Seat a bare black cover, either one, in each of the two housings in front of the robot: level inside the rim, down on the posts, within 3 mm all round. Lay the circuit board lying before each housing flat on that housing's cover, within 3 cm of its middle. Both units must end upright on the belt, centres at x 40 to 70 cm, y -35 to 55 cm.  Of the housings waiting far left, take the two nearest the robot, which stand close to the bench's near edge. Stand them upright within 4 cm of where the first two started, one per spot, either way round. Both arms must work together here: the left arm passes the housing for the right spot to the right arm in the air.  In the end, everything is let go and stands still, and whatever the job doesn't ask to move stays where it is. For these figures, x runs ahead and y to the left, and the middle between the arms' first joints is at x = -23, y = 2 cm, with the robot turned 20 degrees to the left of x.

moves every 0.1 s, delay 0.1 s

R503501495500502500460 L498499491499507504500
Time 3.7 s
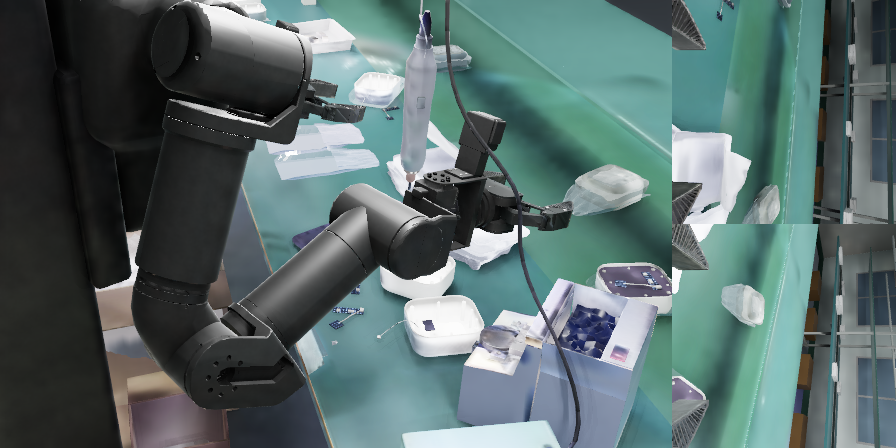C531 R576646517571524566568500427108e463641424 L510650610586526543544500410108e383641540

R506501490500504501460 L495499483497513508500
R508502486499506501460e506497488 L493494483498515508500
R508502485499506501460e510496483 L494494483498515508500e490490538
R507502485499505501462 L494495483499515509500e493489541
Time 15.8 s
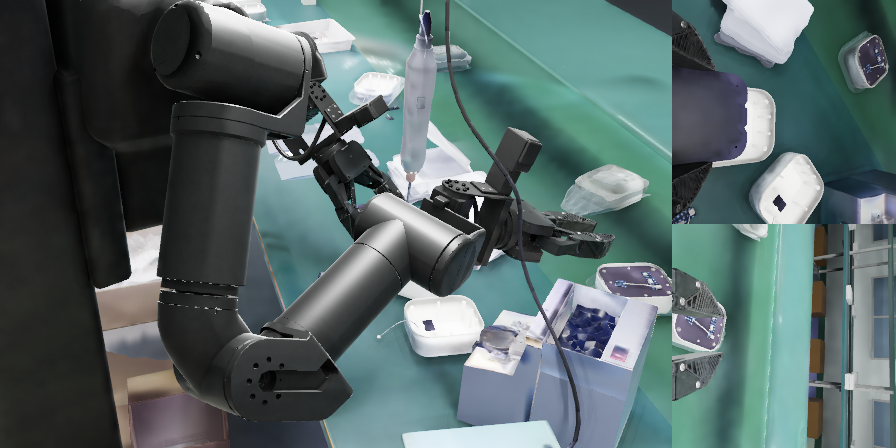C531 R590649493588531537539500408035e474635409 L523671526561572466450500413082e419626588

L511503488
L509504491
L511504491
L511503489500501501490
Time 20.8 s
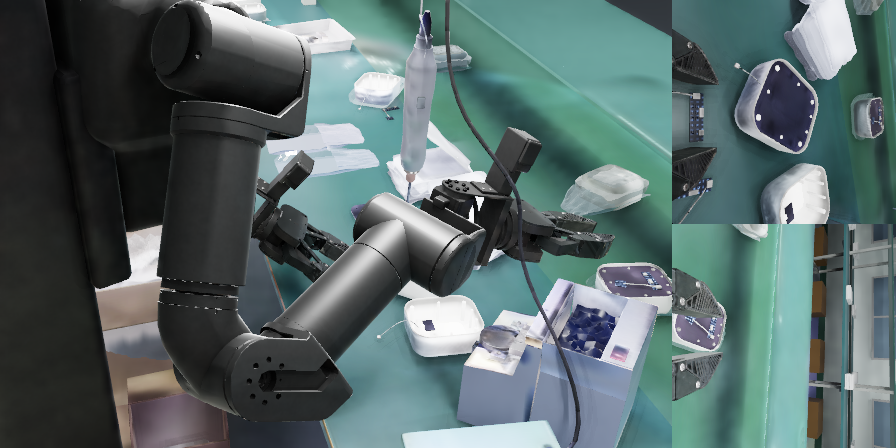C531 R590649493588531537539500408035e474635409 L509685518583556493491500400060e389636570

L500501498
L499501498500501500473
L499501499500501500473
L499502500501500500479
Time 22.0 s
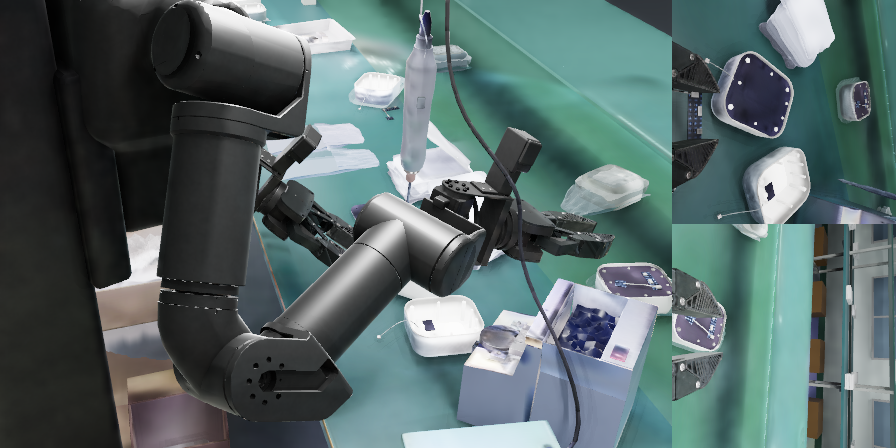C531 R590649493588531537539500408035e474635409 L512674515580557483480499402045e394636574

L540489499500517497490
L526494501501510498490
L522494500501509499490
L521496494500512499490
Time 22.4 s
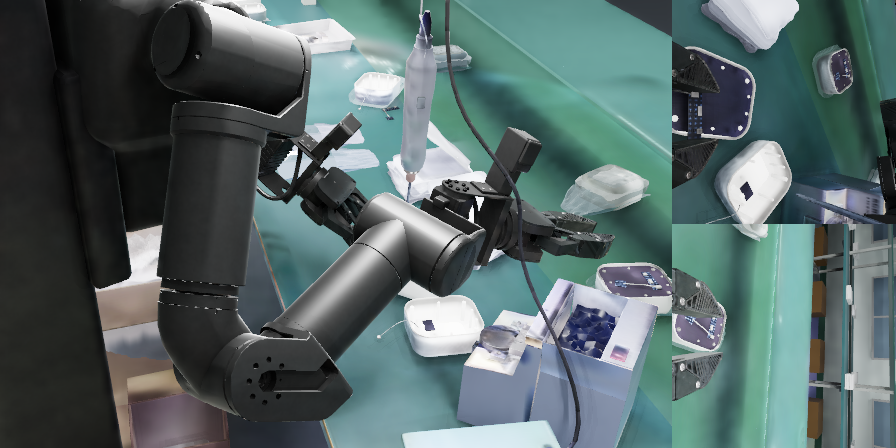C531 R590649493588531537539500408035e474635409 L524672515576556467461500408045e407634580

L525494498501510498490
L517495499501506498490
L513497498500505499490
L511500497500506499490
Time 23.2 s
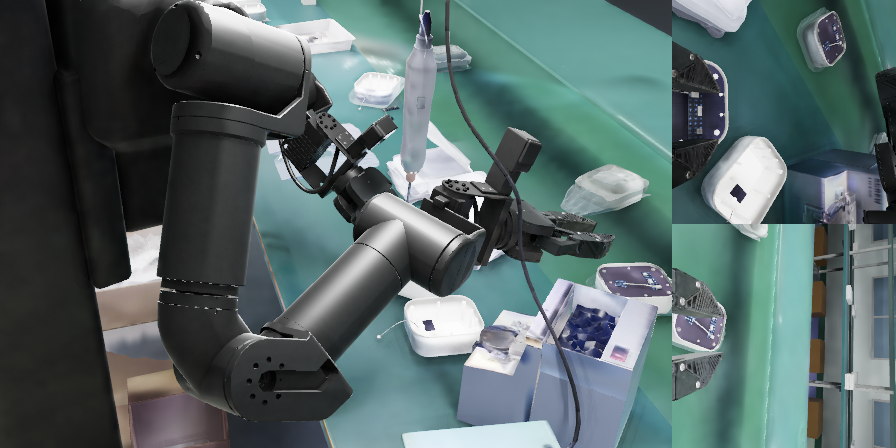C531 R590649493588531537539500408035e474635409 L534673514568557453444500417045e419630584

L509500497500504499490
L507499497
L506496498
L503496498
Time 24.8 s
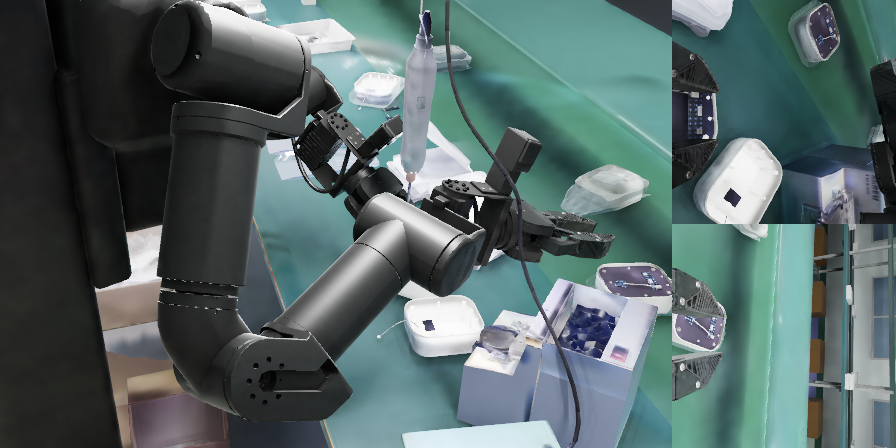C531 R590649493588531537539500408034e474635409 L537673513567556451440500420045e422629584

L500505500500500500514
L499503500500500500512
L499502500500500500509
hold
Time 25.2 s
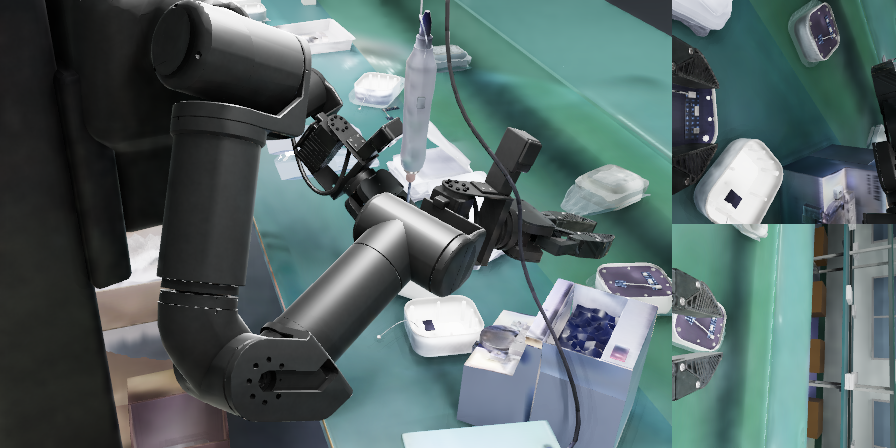C531 R590649493588531537539500408034e474635409 L537674513567556451440501420054e422629584

L497497503500499501500
L494492505501497502500
L493493508501496502540
L493498507501496502540
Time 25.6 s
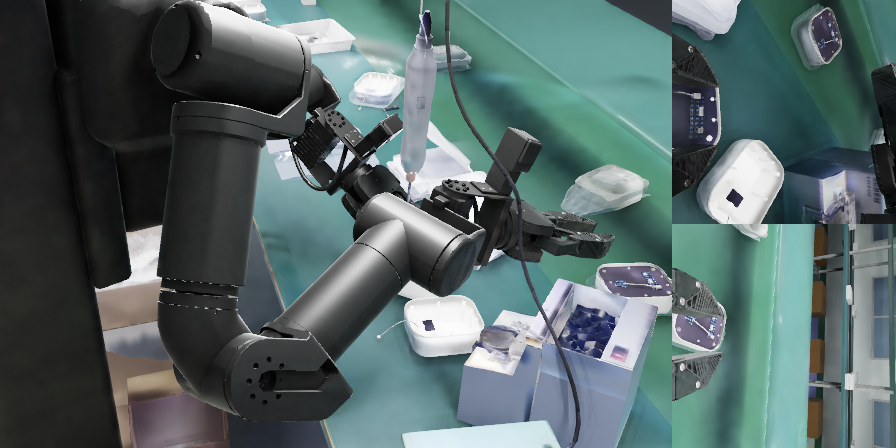C531 R590649493588531537539500408034e474635409 L536672514567557453442501419059e421629585

L493503508501496503540
L494502505501497502527
L495502506501497501515
L494502505501497502507
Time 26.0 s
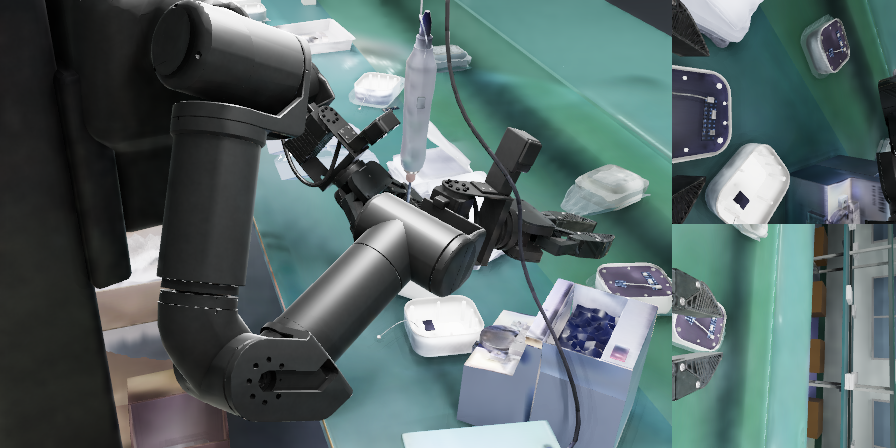C531 R590649493588531537539500408034e474635409 L533673516568559457446501416104e420630585

L494502506501497502500
L497500503
L498501502
hold
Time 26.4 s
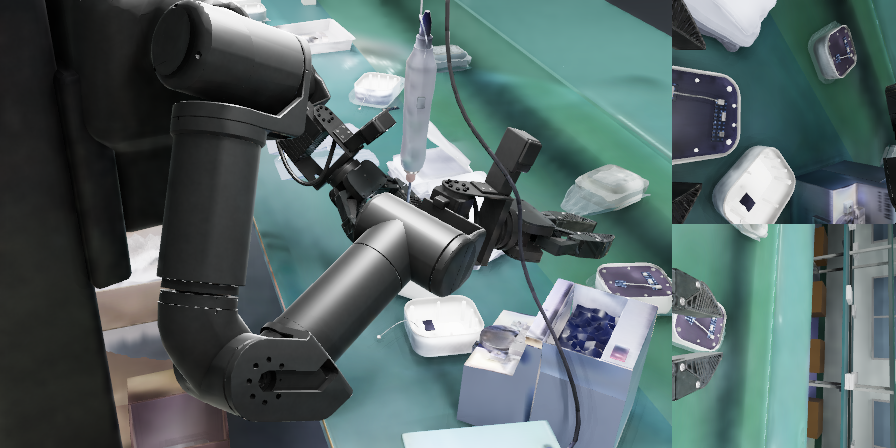C531 R590649493588531537539500408034e474635409 L532673518568561459448501414109e418630584

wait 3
L500510500
L500521500500499501500
L498524500
L499517499
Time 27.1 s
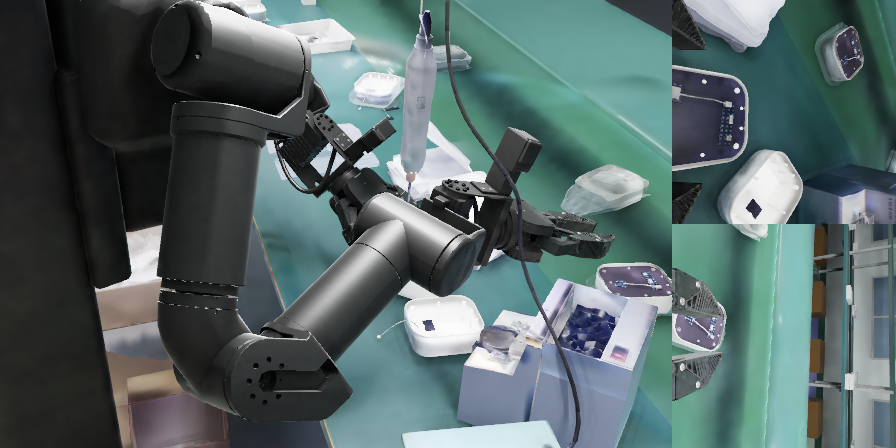C531 R590649493588531537539500408034e474635409 L532678518568561460449501414109e417631584

L500510498
L500508498
L500505498500500500469
L500502498500500500469
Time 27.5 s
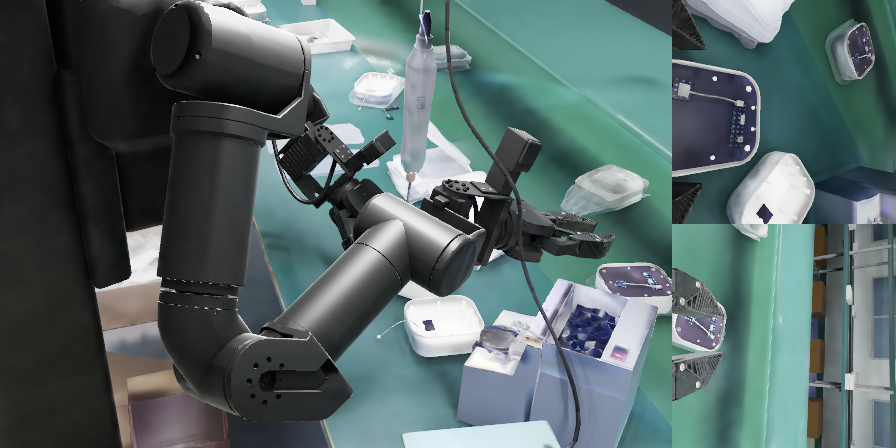C531 R590649493588531537539500408034e474635409 L531682518568562460449500414107e417631583

L500500498500500499473
L500500499500500499486
L500500499500500500488
L500500500500500500488
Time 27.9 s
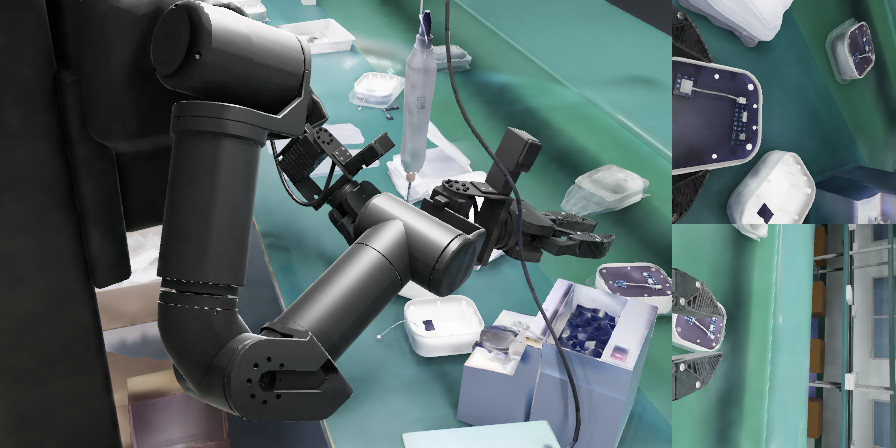C531 R590649493588531537539500408034e474635409 L531682518568561460449500414090e417631583

L500500500500500500488
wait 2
L500490500
L500479500
L503460502
L504449504
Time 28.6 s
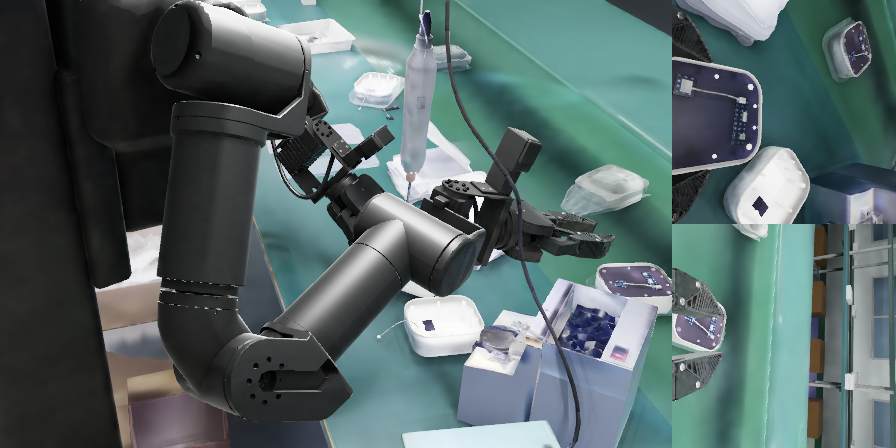C531 R590649493588531537539500408034e474635409 L530678518567562460449500414090e417631583

L513458515500496498490
L519475527500493498490e504501498
L517488530500493499490
L516493530500492500490
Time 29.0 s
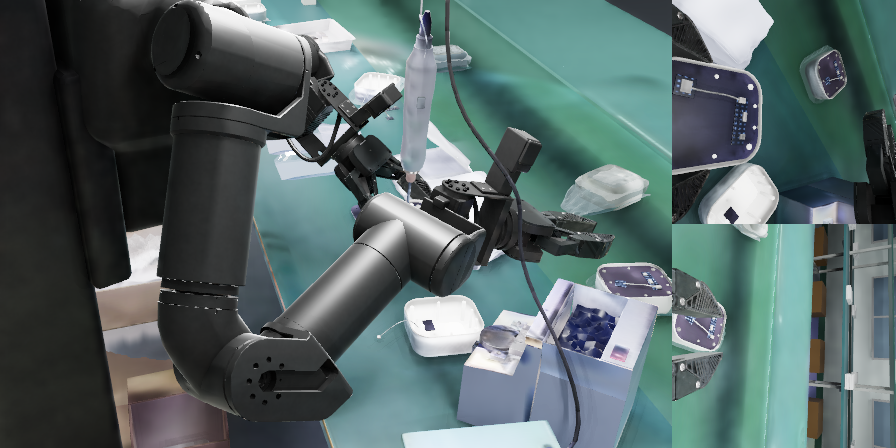C531 R590649493588531537539500408034e474635409 L535664525570562464454501411090e420630584

L516497532500492500490
L517498532500492500490
L517498533500492500490
L518497534500491499490
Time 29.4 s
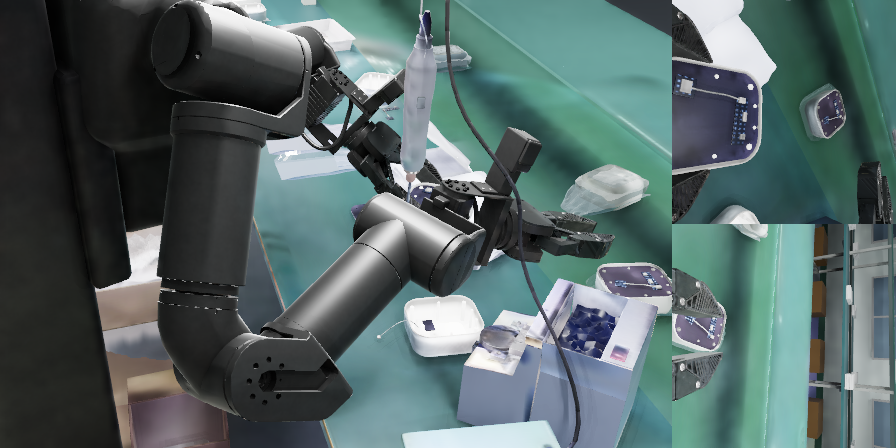C531 R590649493588531537539500408034e474635409 L540664537573562472464500407090e421630584

L518497533500492499490
L518497532500492499490
L519496534500492499490
L518496533500492500490
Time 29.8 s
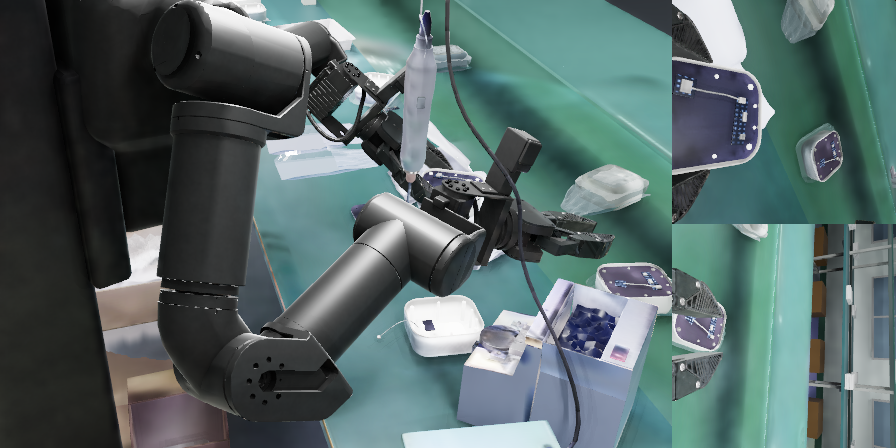C531 R590649493588531537539500408034e474635409 L547664550576562481475501403090e422629585

L518496533500491500490
L519497533500491499490
L518498532499492499490
L518497534500492499490
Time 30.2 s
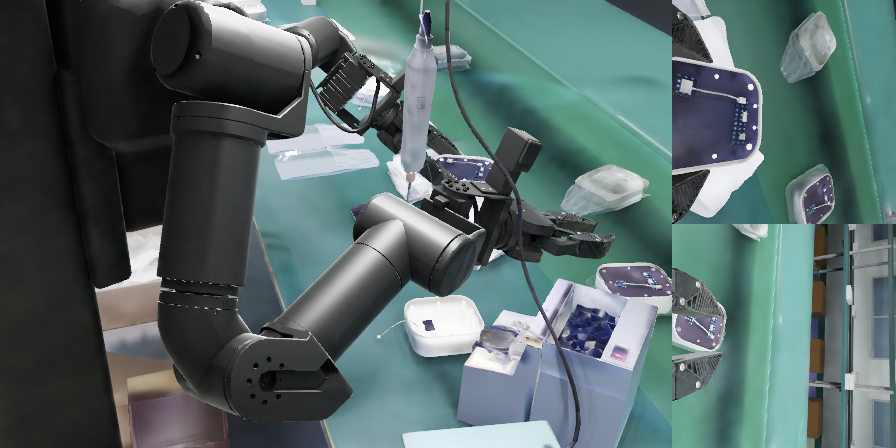C531 R590649493588531537539500408034e474635409 L553664563578562490486500401090e426628584

L518496534500492499490
L518495533500492499490
L518496534500492500490e515499495
L519496534500491500490e516498494
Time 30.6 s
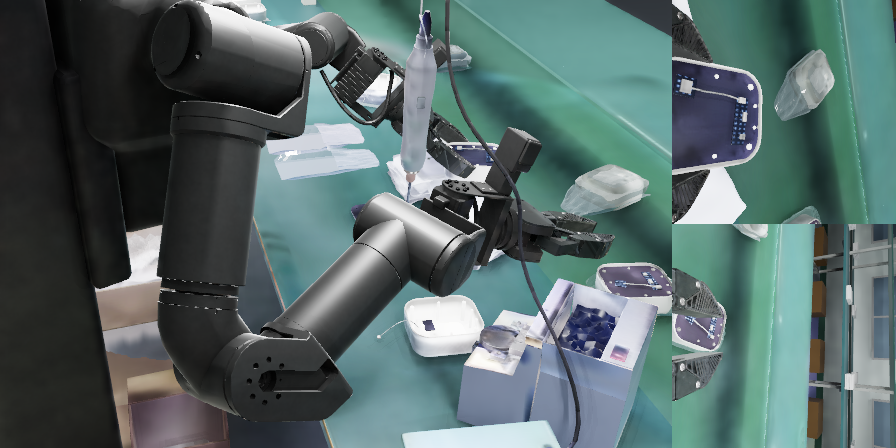C531 R590649493588531537539500408034e474635409 L559663576579562498497500400090e430627584

L517496532500492499490
L517496533500492499490
L518496534500491500490
L519495533500492499490
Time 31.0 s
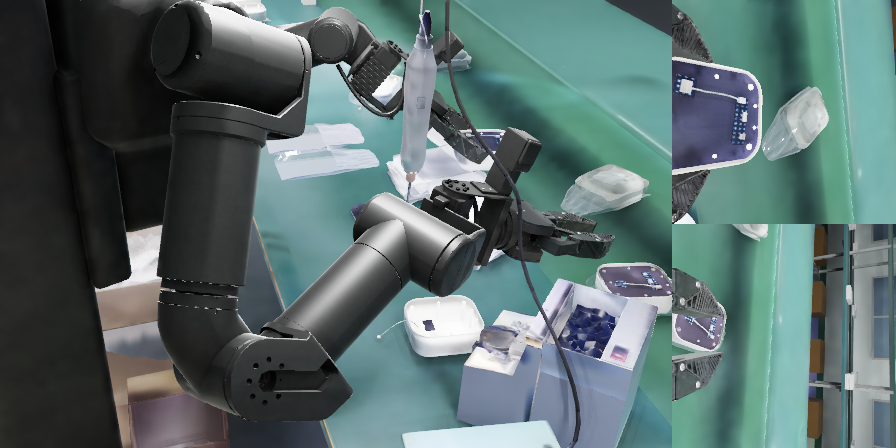C531 R590649493588531537539500408034e474635409 L565663589578562507509500400090e436626583

L518495533500492499490
L517497535500491500490
L518496532500492499490
L518495533500492499490
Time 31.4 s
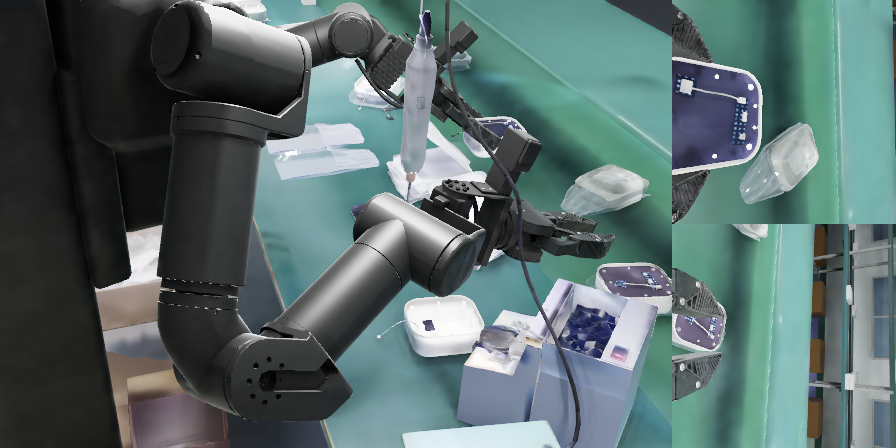C531 R590649493588531537539500408034e474635409 L572663603577562516520500402090e443622582

L518497534500492500490
L518496532500492499490
L515507528500493499490e518484501
L513519524500494500490e517485498
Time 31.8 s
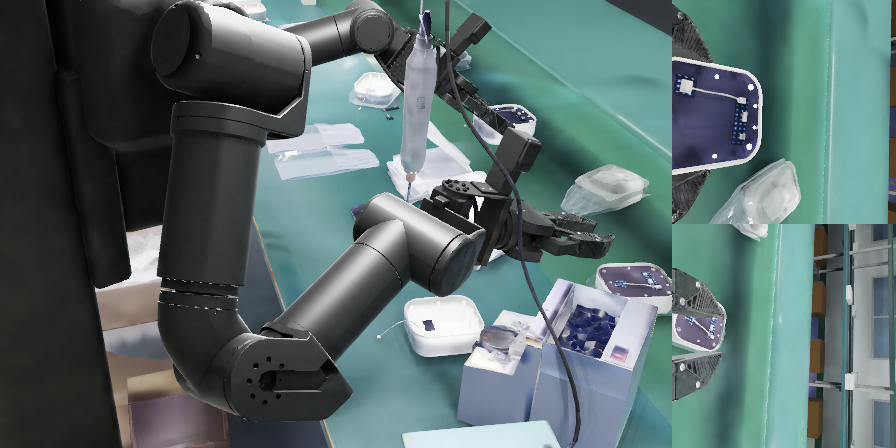C531 R590649493588531537539500408034e474635409 L578663615575561524531500405090e451617582

L508521518501496501490
L505520507
L502520502
L500522500
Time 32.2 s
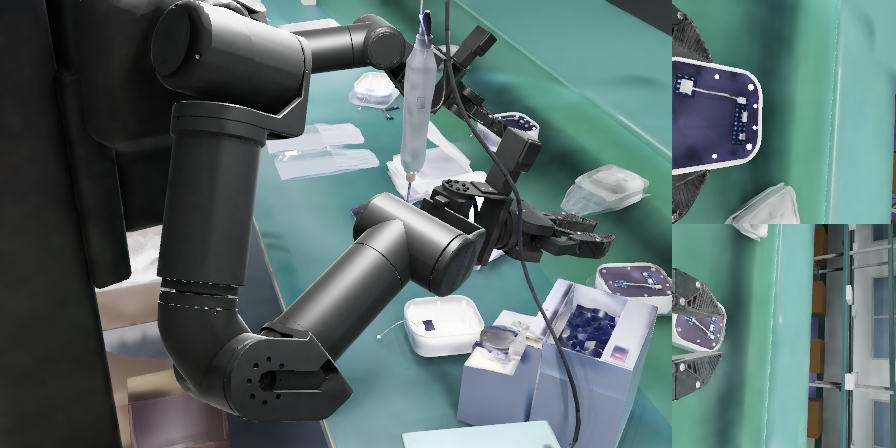C531 R590649493588531537539500408034e474635409 L581671622574561528535500407090e456613580

L500518499
L500515498
L500510499
L500509499e502496502
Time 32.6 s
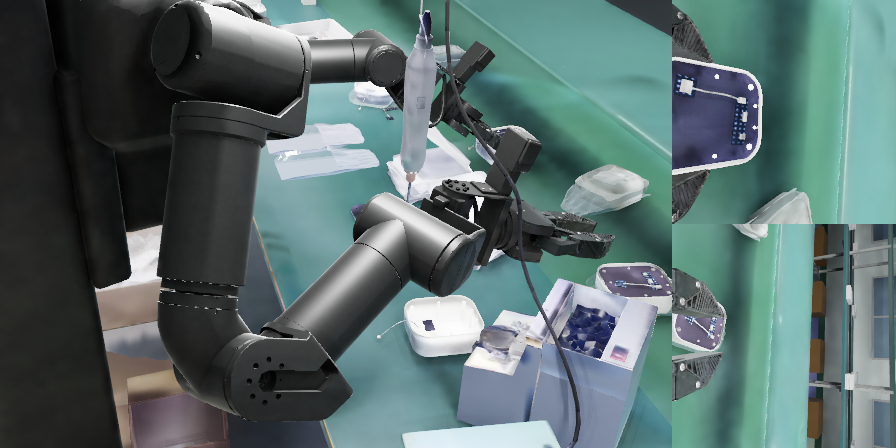C531 R590649493588531537539500408034e474635409 L581678622574561528536500407090e457613578

L501508499e502495502
L499506503
L500505502
L501506500
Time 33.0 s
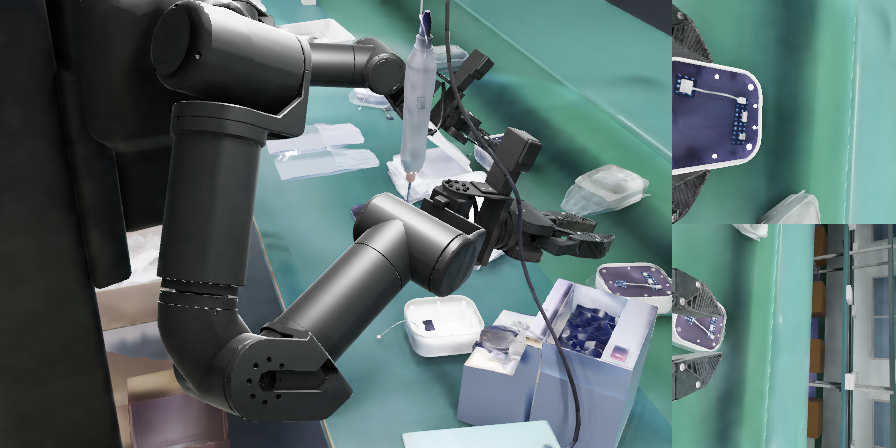C531 R590649493588531537539500408034e474635409 L580681621574562528536501407090e458612578

L502504499
hold
hold
hold
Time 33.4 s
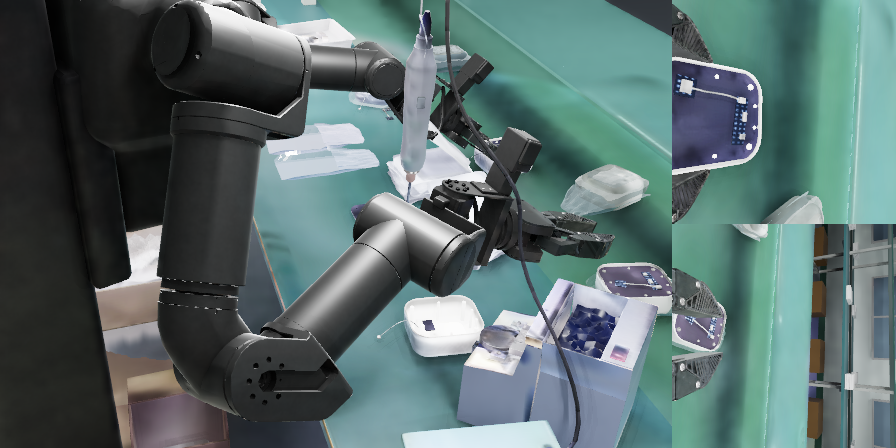C531 R590649493588531537539500408034e474635409 L581683621574562528536500407090e459612577

hold
L501499500500500500517
L501499500500500500517
L501499500500500500515
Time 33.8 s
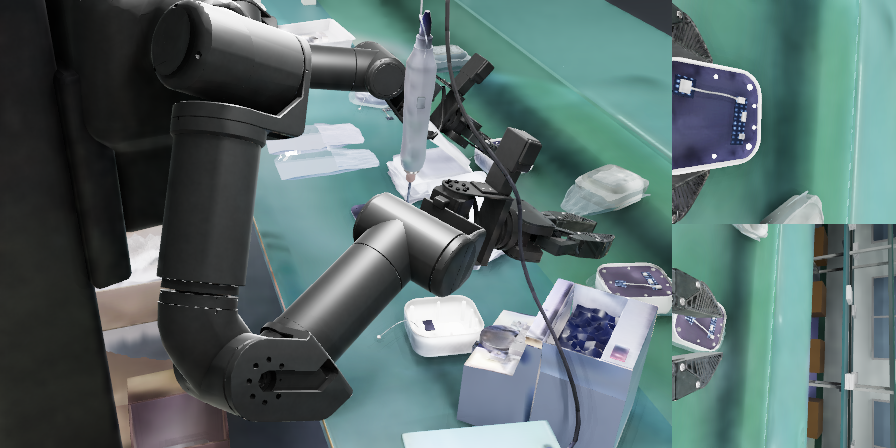C531 R590649493588531537539500408034e474635409 L581683621574562528536500407095e459612577

L500500500500500500507
L499491500
L499482500
L499468500
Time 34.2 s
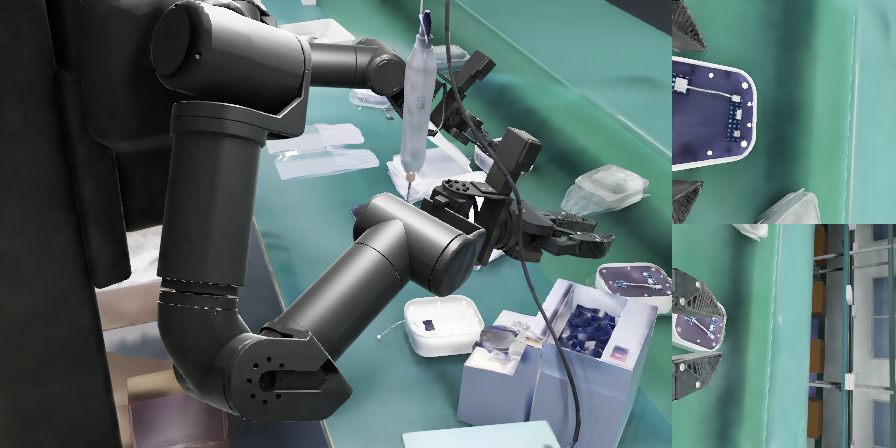C531 R590649493588531537539500408034e474635409 L581680621574561528535501406107e458612579

L498458499
L491466488500500499460e479503519
L483481477500500499460e473512515
L478497471500502501460
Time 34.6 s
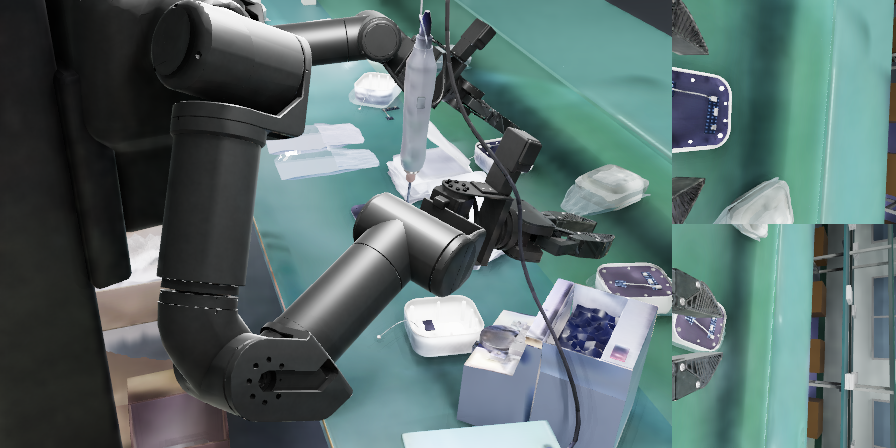C531 R590649493588531537539500408034e474635409 L579666618574561529536500407095e452613584

L479501469499502501460
L478501471500501500464
L477504469500501500474
L476506468499500500486
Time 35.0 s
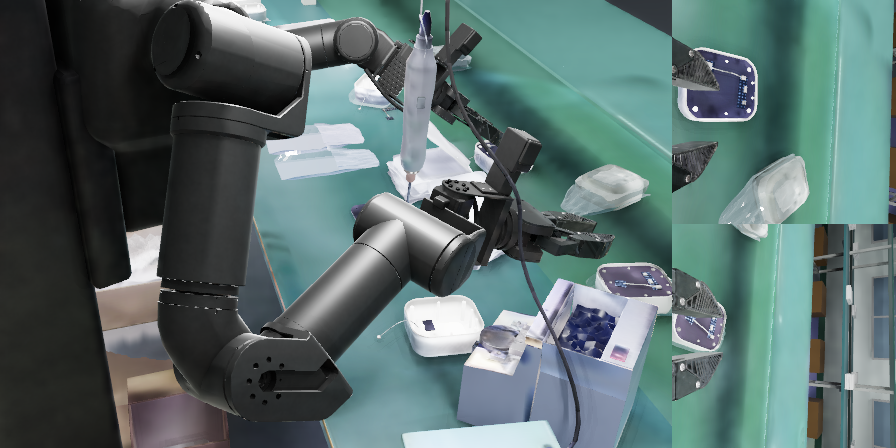C531 R590649493588531537539500408034e474635409 L571665606574561528535501406044e442620586

L477505469499500500495
L477505469
L477505469
L477505469499501501500
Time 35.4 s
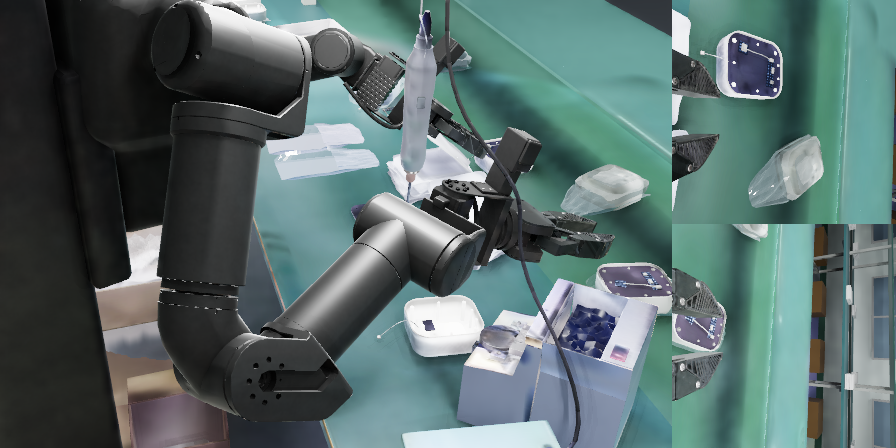C531 R590649493588531537539500408034e474635409 L563665594575560528535501406035e434626583

L477505469
L477504470
L476504468500501500500
L476505469
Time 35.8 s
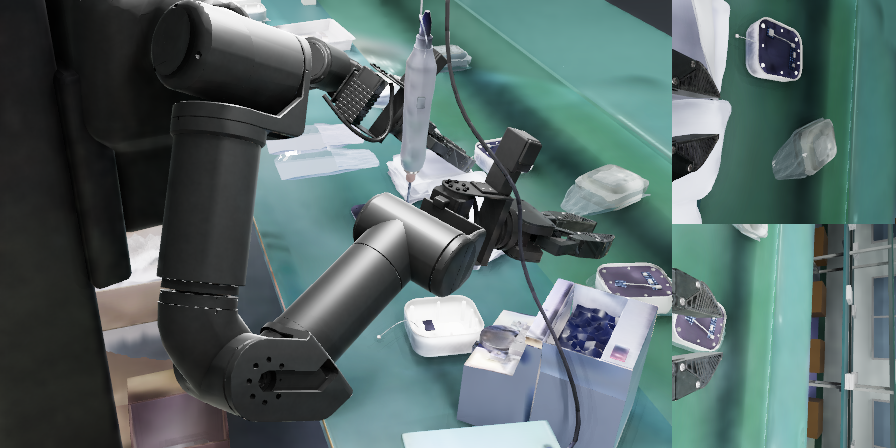C531 R590649493588531537539500408034e474635409 L555666582575560528534501406035e428631580

L477505468
L477505468499501501500
L477504467
L477504468
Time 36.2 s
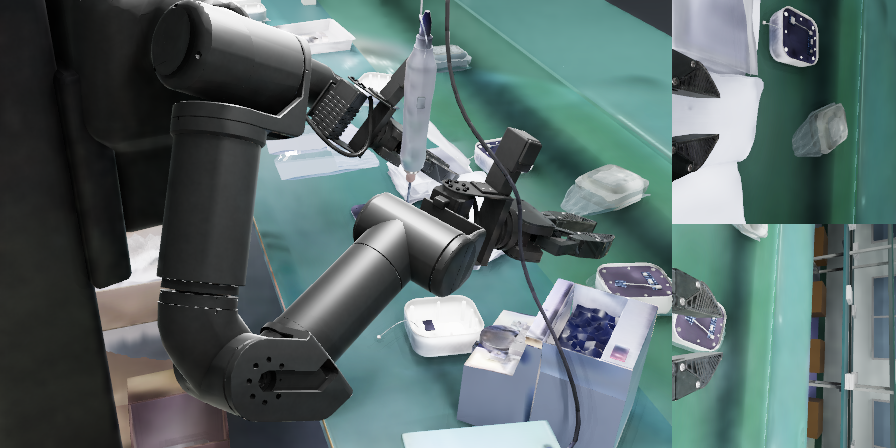C531 R590649493588531537539500408034e474635409 L546667569575560527533501406035e421635576

L477505467499502501500
L477504467
L477504469e483510483
L477504468e483510482
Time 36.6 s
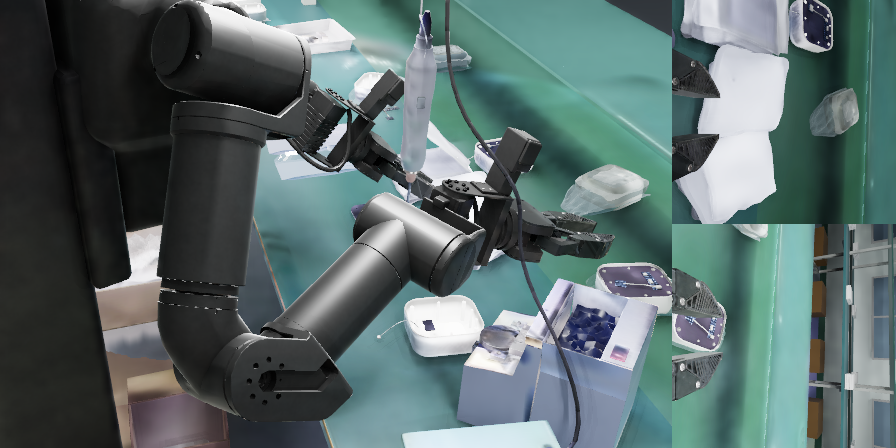C531 R590649493588531537539500408034e474635409 L538667557575561526532501405035e416638572

L477504466
L478503467500502500500
L478503466
L477504467
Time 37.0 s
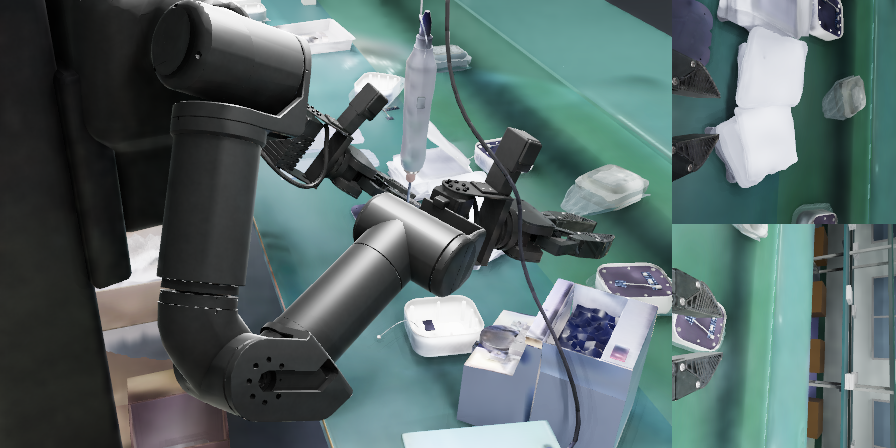C531 R590649493588531537539500408034e474635409 L530668545576560525531501405035e410641565

L481504465499502500500
L484503463499504500500
L485503463500504500500
L490503462500505500500
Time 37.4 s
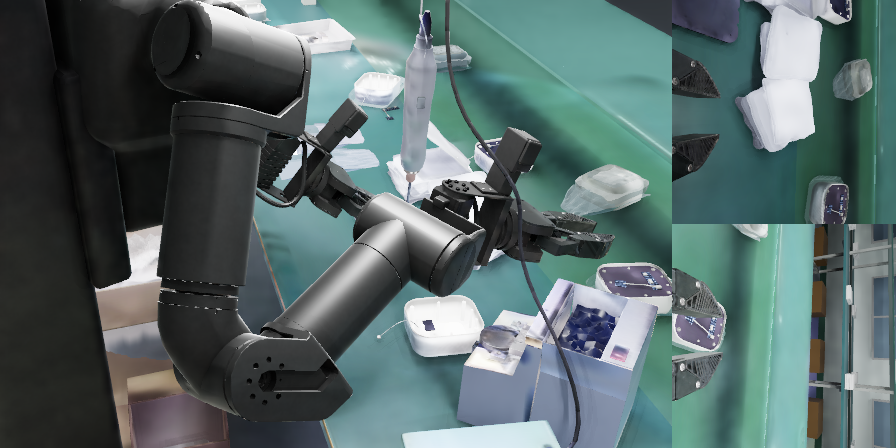C531 R590649493588531537539500408034e474635409 L523669531577560523528501404035e407643560

L494503460499506500500
L496503462500506499500
L501503462500508499500
L506504461500510500500
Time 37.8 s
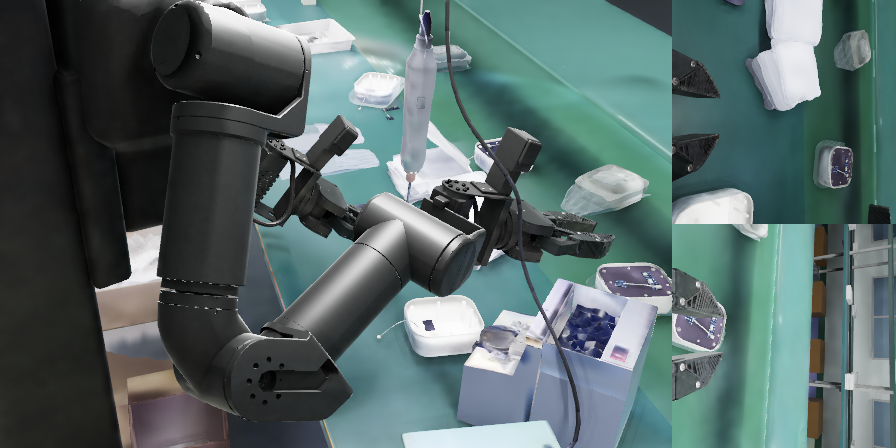C531 R590649493588531537539500408034e474635409 L522669516579558517520500402035e408644556

L510502465501510499500
L513501466501510498500
L515502467500510498500
L517502467500510498500
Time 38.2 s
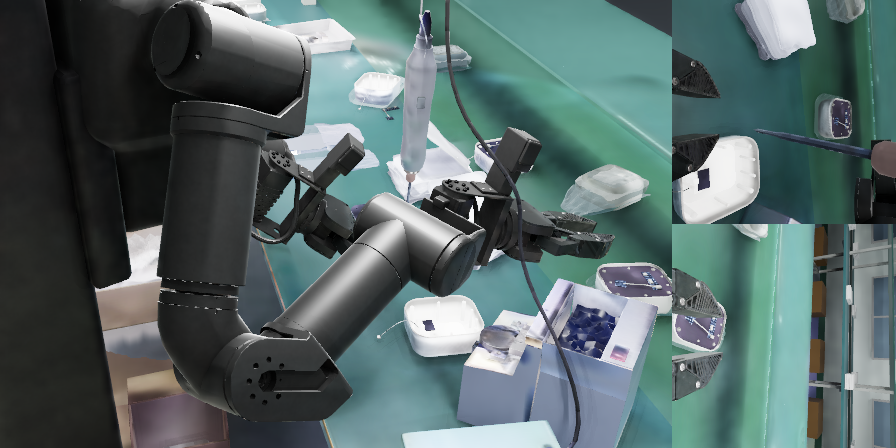C531 R590649493588531537539500408034e474635409 L526670502582557505506500400035e414645553

L517502468501510499500
L517501468501511499500
L516501471501510498500
L511501483501506499500
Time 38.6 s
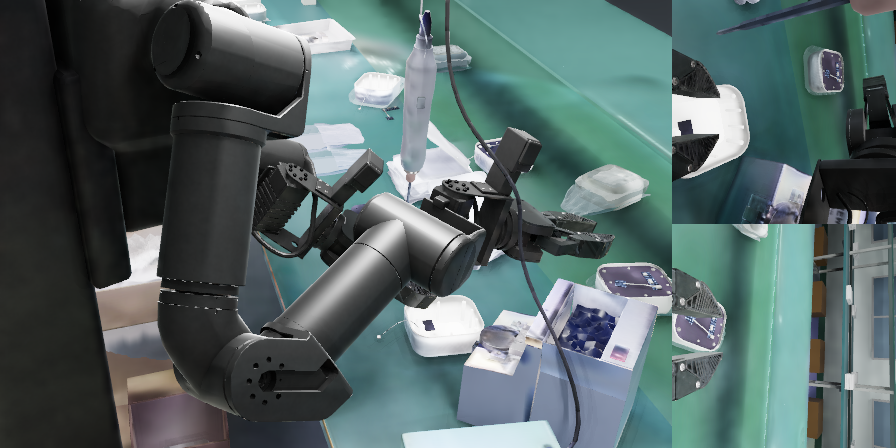C531 R590649493588531537539500408034e474635409 L534670488583555493491500400035e423644551

L508501485500505499500
L508501484500505499500
L508501485500505499500
L507501488500504500500e515495503
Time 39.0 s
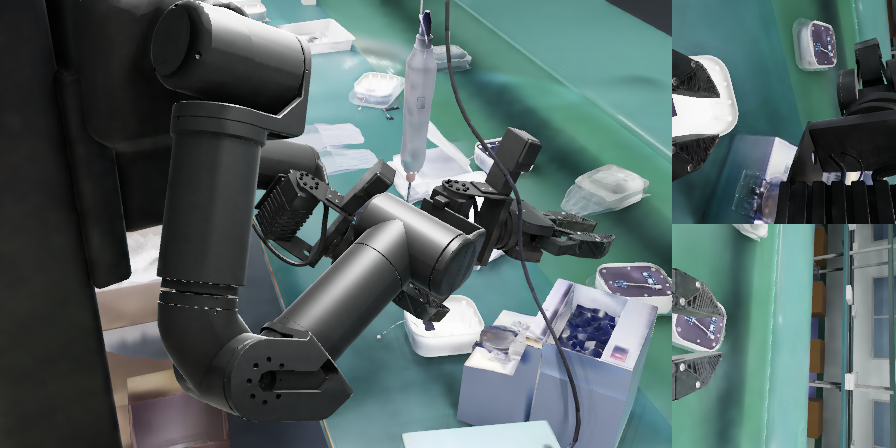C531 R590649493588531537539500408034e474635409 L537670482583554486483500401035e428643550

L506501492501503500500e514495504
L505500493
L503501492500502500500
L503501492499503500500
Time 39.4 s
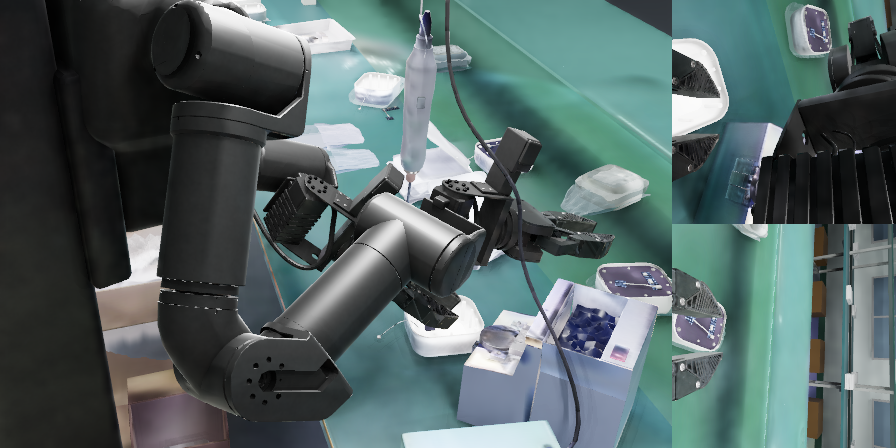C531 R590649493588531537539500408034e474635409 L540670478583553483480501402035e433641551

L504501494
L504500495500502499500
L502500496e508496504
Le506497505
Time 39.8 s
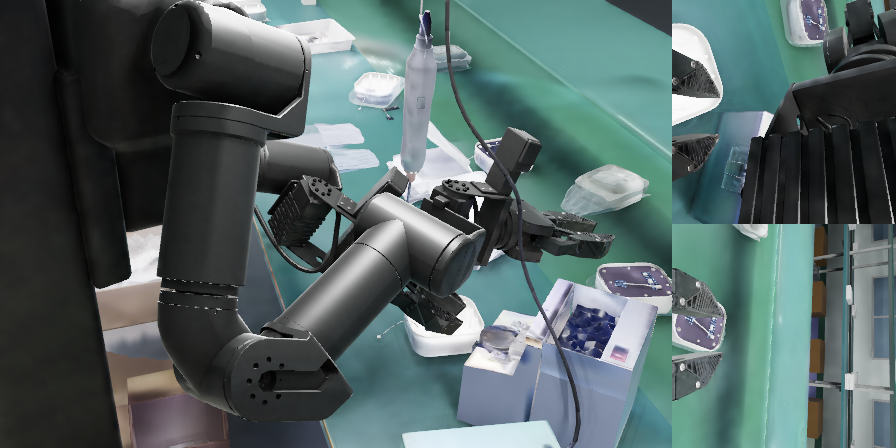C531 R590649493588531537539500408034e474635409 L541670475583552480477500403035e434641551

L500502502
L499503501
L499502501
L499502501
hold
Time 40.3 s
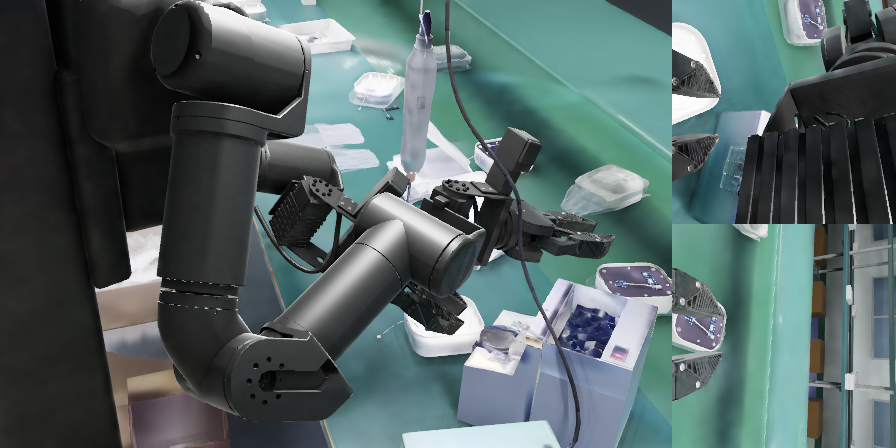C531 R590649493588531537539500408034e474635409 L541670475583552480476500403035e435640552

hold
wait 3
L500509500500499500500
L500518500501498500500
L499520500
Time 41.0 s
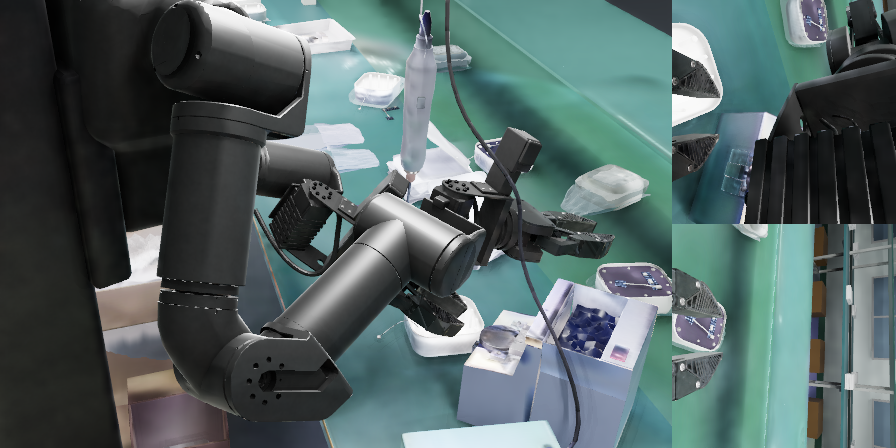C531 R590649493588531537539500408034e474635409 L541673476583552481478500403035e435641552

L499515498
L500509499
L499507499
L499503499500500500465
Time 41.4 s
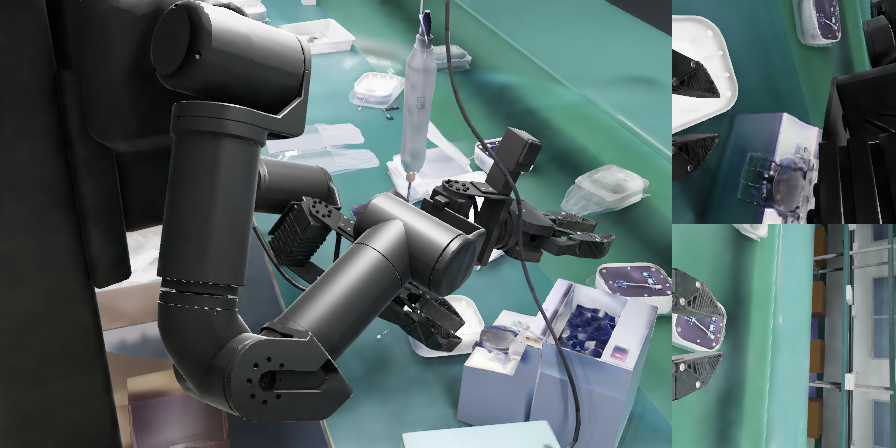C531 R590649493588531537539500408034e474635409 L541678476583553482478501402035e434641551

L499502499500500500465
L500500499500500500475e504498504
L500500500500500500494e505497505
hold
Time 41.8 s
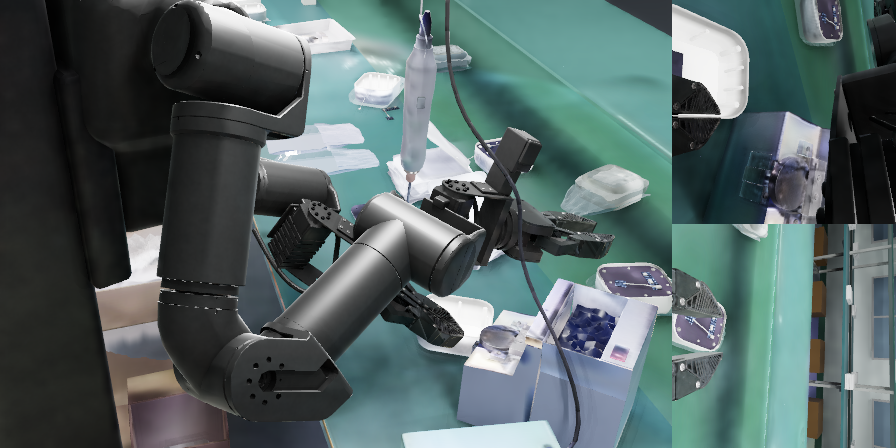C531 R590649493588531537539500408034e474635409 L541679475583553482478501402004e434641551

hold
L490495503
L480490505
L471486505
